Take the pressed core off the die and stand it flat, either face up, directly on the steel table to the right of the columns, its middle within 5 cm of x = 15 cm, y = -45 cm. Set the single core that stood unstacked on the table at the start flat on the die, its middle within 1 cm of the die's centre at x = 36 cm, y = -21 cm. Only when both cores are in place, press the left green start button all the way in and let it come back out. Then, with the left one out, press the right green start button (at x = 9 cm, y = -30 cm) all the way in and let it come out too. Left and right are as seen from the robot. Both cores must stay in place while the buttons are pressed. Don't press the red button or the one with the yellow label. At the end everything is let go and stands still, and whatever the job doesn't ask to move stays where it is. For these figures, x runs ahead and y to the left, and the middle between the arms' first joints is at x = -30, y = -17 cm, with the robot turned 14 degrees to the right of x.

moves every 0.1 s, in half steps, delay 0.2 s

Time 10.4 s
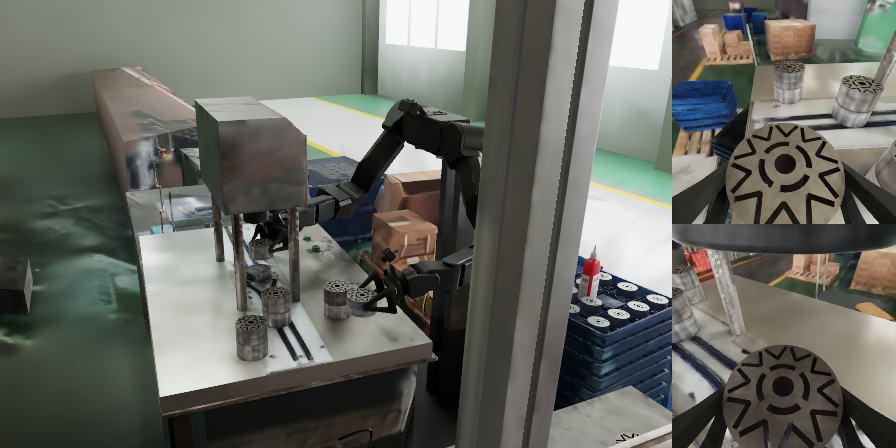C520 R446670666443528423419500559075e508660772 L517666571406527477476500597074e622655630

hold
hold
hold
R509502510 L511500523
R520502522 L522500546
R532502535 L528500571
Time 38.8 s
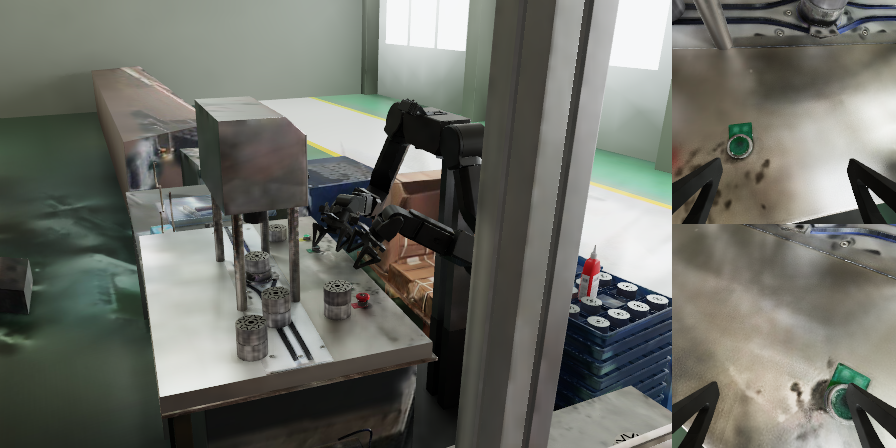C520 R495689709458569441423508564099e532678810 L515676657431572494482491598098e619675653

R511520510504500495500 L499496502
R511520510504500495500
R509518510
R509516510
R509516510
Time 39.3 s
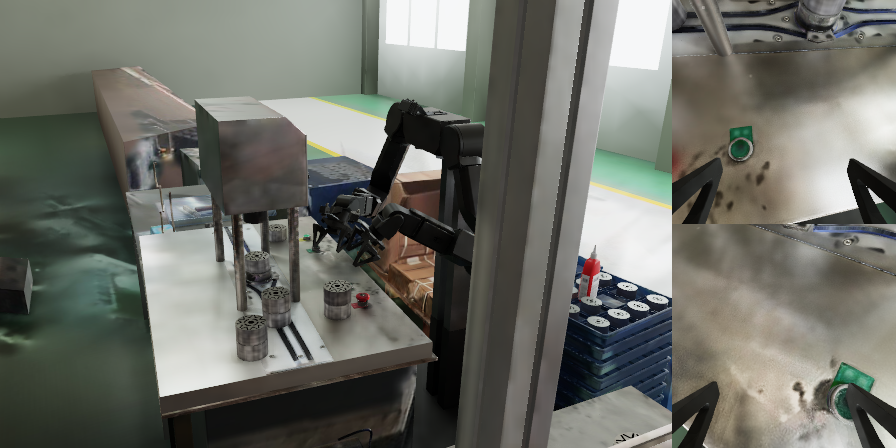C520 R496689709459569440423508563100e532678810 L515675658430571495483491598098e618675652

R512490513
R515464518
R513442517
R504424512494500504500
R497422508494500506500
R492424506493500508500
R487432502492502510500
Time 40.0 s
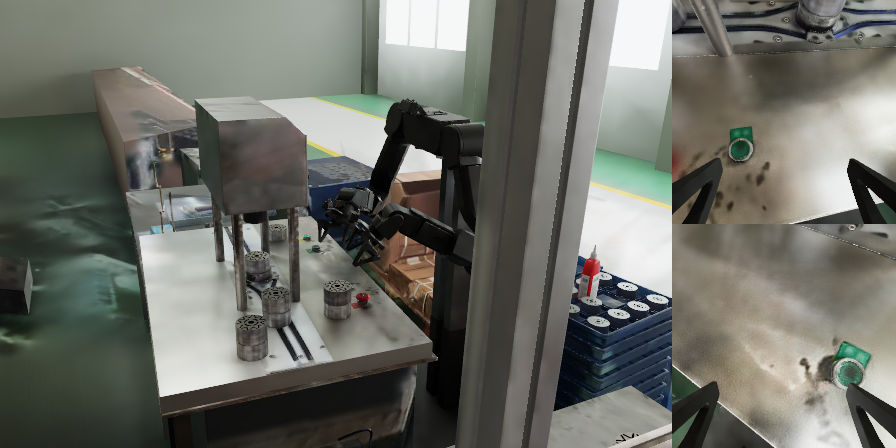C520 R501684712464574443423511563100e531677810 L515674658430571494483491598098e618675652

R489442502493502508500
R489456500494500506500
R487462500494500506500
R487468500494502506500
R488470498494502506500
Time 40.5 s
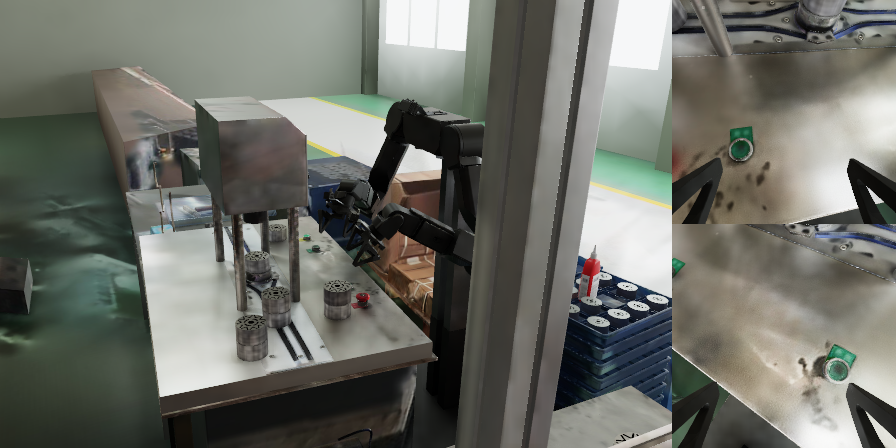C520 R501677713463573443423510563100e529676809 L515674658430571494483491598098e618675652

R488472498494502506500
R488472498494502506500
R490478499496500505500e485492501
R494486500e487492502
R498494499
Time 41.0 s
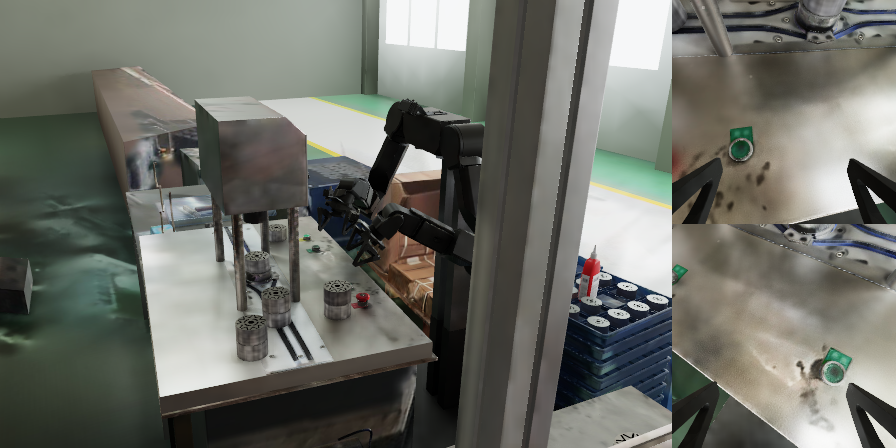C520 R500675713462572442423510563100e528676809 L515674658430571494483491598098e618675652

R503504503
R504504501
R504504501
R504504499
R504504499
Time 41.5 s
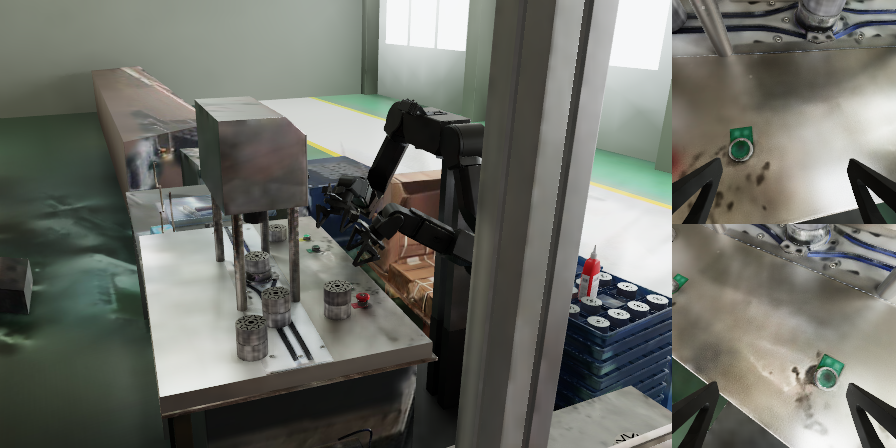C520 R498673713460570442423509564100e527675809 L515674658430571494483491598099e618675652

hold
hold
hold
hold
hold
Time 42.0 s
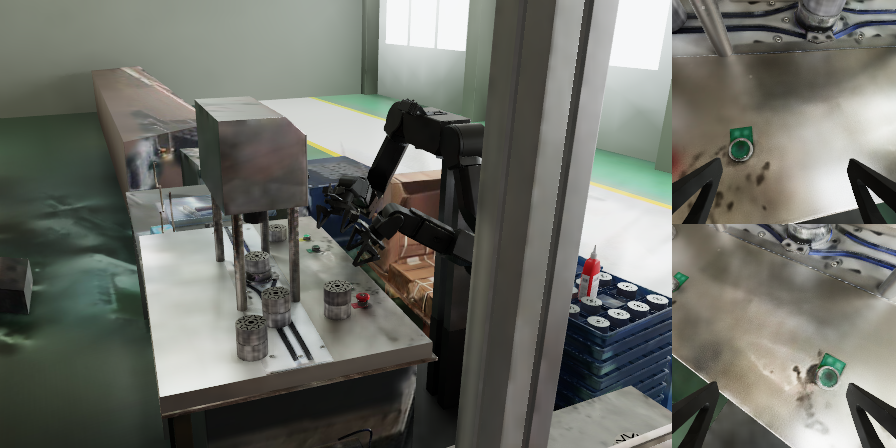C520 R499673713460571442423509563100e527675809 L515674658430571494483491598099e618675652

hold
hold
hold
hold
hold
